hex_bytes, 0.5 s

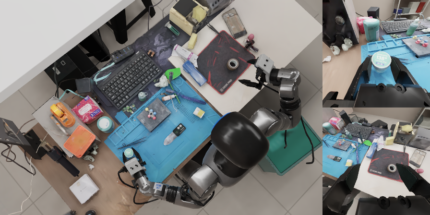R 327 999 356, -73 59 34, 45 5 89, 82. L -130 1158 59, -45 34 82, 88 -1 48, 37. Camera 1201, 0 98 21, 100 0 0

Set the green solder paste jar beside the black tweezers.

8008008008008008000008058087FC800800800FFF
